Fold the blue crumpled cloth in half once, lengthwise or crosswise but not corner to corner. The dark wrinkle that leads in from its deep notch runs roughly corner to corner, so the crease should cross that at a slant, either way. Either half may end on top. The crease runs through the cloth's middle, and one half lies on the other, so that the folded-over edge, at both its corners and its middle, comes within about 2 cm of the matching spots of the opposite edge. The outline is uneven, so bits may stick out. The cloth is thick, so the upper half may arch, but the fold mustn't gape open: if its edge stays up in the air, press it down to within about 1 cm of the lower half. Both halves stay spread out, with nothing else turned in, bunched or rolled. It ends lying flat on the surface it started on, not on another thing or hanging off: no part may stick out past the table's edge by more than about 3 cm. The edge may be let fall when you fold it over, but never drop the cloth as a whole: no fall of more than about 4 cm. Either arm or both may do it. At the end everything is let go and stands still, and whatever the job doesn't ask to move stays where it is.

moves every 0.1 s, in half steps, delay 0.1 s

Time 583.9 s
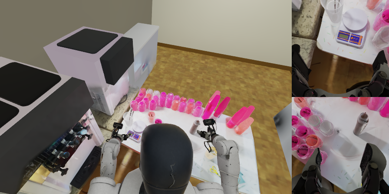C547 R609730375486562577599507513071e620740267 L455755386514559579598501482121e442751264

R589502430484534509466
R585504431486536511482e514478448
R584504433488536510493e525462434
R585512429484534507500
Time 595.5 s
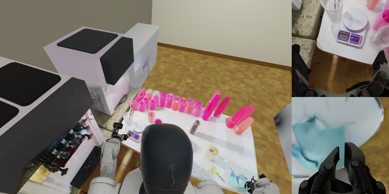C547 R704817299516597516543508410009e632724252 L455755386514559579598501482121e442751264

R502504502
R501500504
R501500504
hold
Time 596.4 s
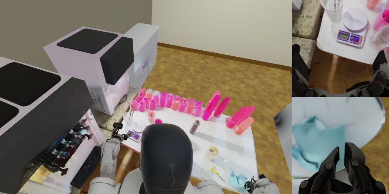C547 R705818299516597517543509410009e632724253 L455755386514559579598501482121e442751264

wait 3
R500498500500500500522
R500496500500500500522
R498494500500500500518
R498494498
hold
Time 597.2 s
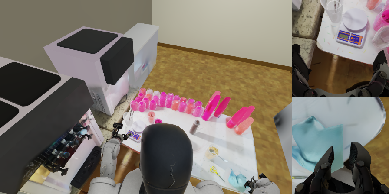C547 R705817299516597517544509410029e632724253 L455755386514559579598501482121e442751264

hold
hold
hold
hold
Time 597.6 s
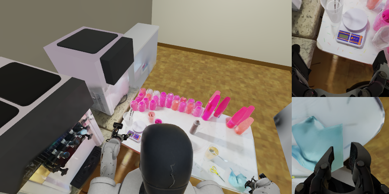C547 R705817299516597517544509410029e632724252 L455755386514559579598501482121e442751264

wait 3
R496504497500496500500
R495506495498494500500
R495506493
R496510497
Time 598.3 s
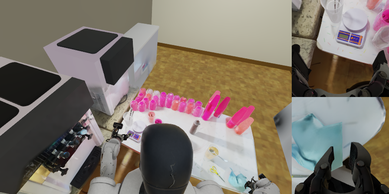C547 R704817299515597517545508411029e632724252 L455755386514559579598501482121e442751264

R498514500
R500512500
R502510502
R502512502
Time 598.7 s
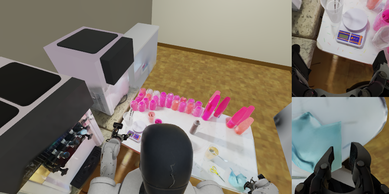C547 R704819298515597517546508411029e632725253 L455755386514559579598501482121e442751264

R502510502
R500510502
R500512502
R500500500
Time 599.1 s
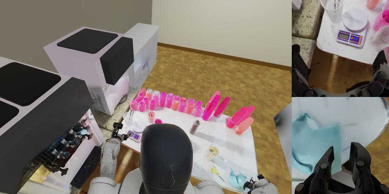C547 R704821299516597517546508411029e632725254 L455755386514559579598501482121e442751264

R500500500
hold
hold
R500502500500500500470
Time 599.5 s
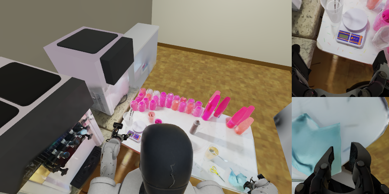C547 R704821299516597517546508411029e632725255 L455755386514559579598501482121e442751264

R500502500500500500470
R499502496500500500481
R499502496500500500491
R498502498500500500491
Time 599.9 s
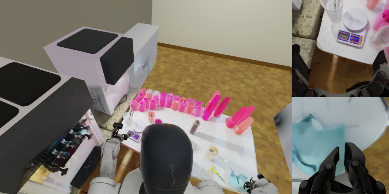C547 R704821299516597517546508412009e632725255 L455755386514559579598501482121e442751264

R498502498500500500491
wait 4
R498492500
R498484502
R497472504
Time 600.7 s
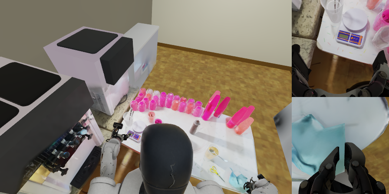C547 R704820298516597517546508411009e632725253 L455755386514559579598501482121e442751264

R500460508
R500456508
R500458508
R502458509
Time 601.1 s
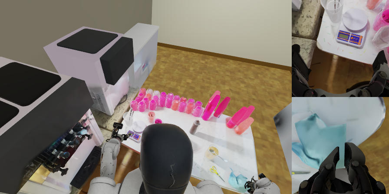C547 R703814299515597517545508411009e632723249 L455755386514559579598501482121e442751264

R502458509
R503470507
R503484507
R503494507
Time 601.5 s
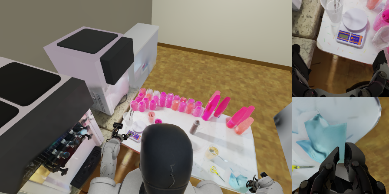C547 R702808299515597517546508411009e632721246 L455755386514559579598501482121e442751264

R503494507
R503494507
R503494507
R503496505
R503496505
hold
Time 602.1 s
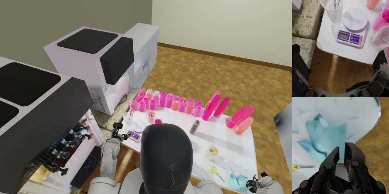C547 R703808300516597517546508411009e632721246 L455755386514559579598501482121e442751264

hold
hold
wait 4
R500498500506500503491
R500494500511500506491
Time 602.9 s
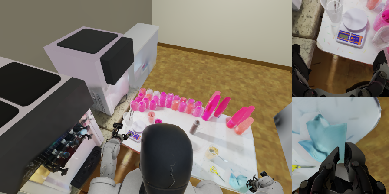C547 R703807300515597518546509412009e633721246 L455755386514559579598501482121e442751264

R498492498515502509491
R498492498518502510491
R499492496520500510491
R499492494520502512491
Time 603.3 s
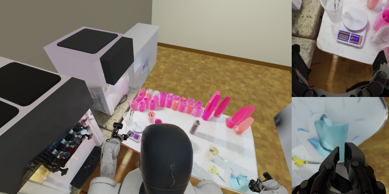C547 R703805302510595530546523414009e632721246 L455755386514559579598501482121e442751264

R497490495520502512491
R498486500522502510491
R496486499522502510491
R496486499520502512491
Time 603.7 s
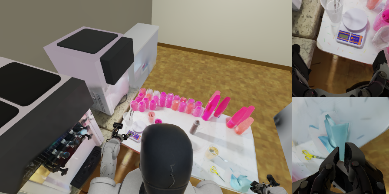C547 R702802302502590544543539419009e632722246 L455755386514559579598501482121e442751264

R496486499520502512491
R498484502522502510491
R500490500513502507491
hold
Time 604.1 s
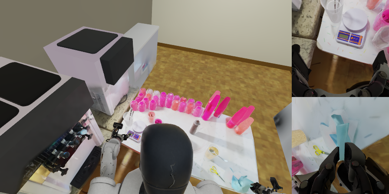C547 R701800302496582556539553425009e632722247 L455755386514559579598501482121e442751264

hold
hold
hold
hold
R502508498497496493491
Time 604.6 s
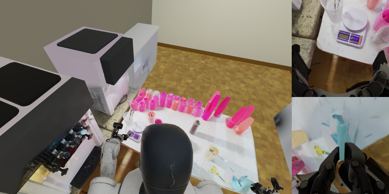C547 R701799302496582557538554425009e632722247 L455755386514559579598501482121e442751264

R507514497495492485491
R507522495492488478491
R508528491490488476491
R508532491490486476491
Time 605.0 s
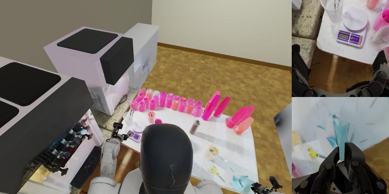C547 R704802302503584554548546426009e631723246 L455755386514559579598501482121e442751264

R508534491490486476491
R507534493490488476491
R505532495492490480491
R501526496494492487491
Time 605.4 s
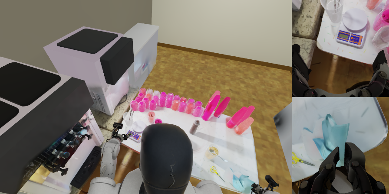C547 R707807301514585550562532428009e630724244 L455755386514559579598501482121e442751264

R498522498496494491491
R498518500497496495491
R498516502498496498491
R500516500499498496491
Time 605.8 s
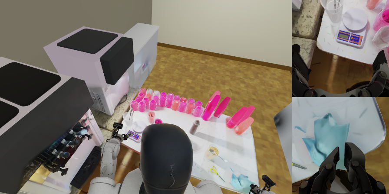C547 R707811301517586549566527430009e629725244 L455755386514559579598501482121e442751264

R502514500
R500516500499498496491
R498512500
R498506500
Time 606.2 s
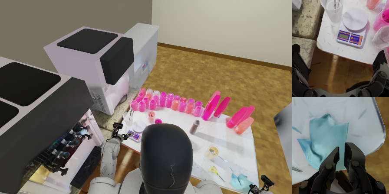C547 R707813301519585548568524430009e629726245 L455755386514559579598501482121e442751264

hold
hold
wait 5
R493494505493500497491
R486490509487498491491
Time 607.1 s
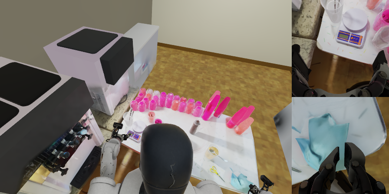C547 R707814301520586547568523430009e628726244 L455755386514559579598501482121e442751264

R477482516482496486491
R473480515479496484491
R470480519480496478491
R471484515482496476491
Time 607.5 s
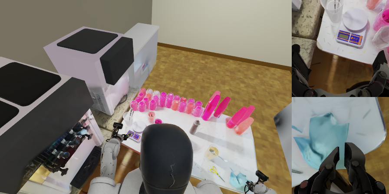C547 R704810304529589536570506429009e626725239 L455755386514559579598501482121e442751264

R464490516482496476491
R466492516483498474491
R466498520484498477491
R468502516487498481491
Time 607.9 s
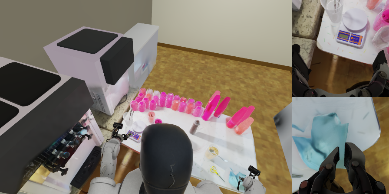C547 R699808307545586525569484430009e624725235 L455755386514559579598501482121e442751264

R473502515489498486491
R479504512492498488491
R484506511494498491491
R486504511495500493491
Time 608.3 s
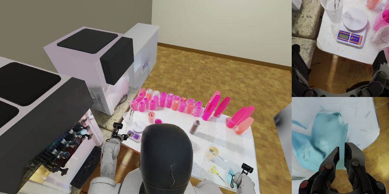C547 R695809309554582519567471432009e624725235 L455755386514559579598501482121e442751264

R488502512495500493491
R488502510495498493491
R488504510495498493491
R493502507497500495491
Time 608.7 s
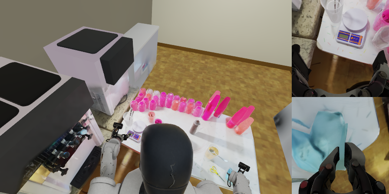C547 R693809310558580516566465433009e624726236 L455755386514559579598501482121e442751264

R495500505
hold
hold
hold
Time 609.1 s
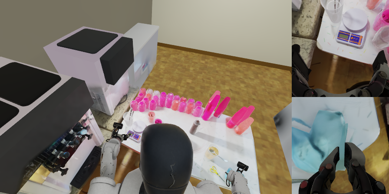C547 R692810311560579515565464433009e624726237 L455755386514559579598501482121e442751264

hold
R504506499503504507491
R509512496506508513491
R518520491508514522491
R521526488509518528491
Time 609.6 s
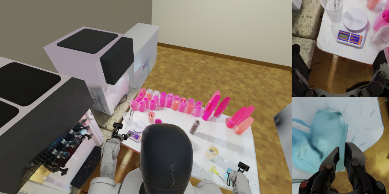C547 R692811311554583515565470431009e625727238 L455755386514559579598501482121e442751264

R527524485511518529491
R532522484511518529491
R532520480511518529491
R534516480511518527491
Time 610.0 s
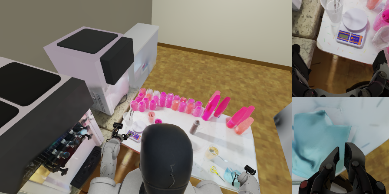C547 R696817308537591516561489422009e626729243 L455755386514559579598501482121e442751264

R534508480510518522491
R532502482509514518491
R525500487505510515491
R516500491502506509491
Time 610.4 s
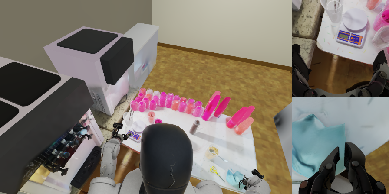C547 R701819304524595519554503416009e628728249 L455755386514559579598501482121e442751264

R513500496503504505491
R511502494503504505491
R512500490501504504491
R512500492501504504491
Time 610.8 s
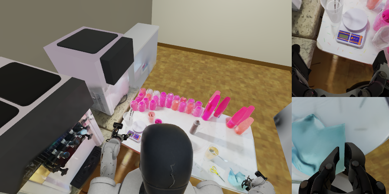C547 R704819303521596520552506415009e630728252 L455755386514559579598501482121e442751264

R511500494
R511500494501502504491
R507500495
R505500497
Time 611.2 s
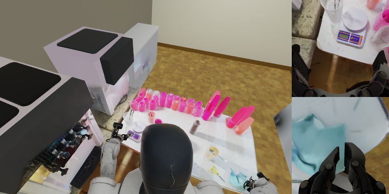C547 R706819301519596520550508414009e631727255 L455755386514559579598501482121e442751264

hold
hold
hold
hold
R498498502503498494491
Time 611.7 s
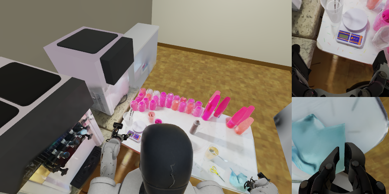C547 R706820301518596520550508414009e631727255 L455755386514559579598501482121e442751264

R495496505507494487492
R487494502510490480492
R484494497511488476492
R482492497506486479492
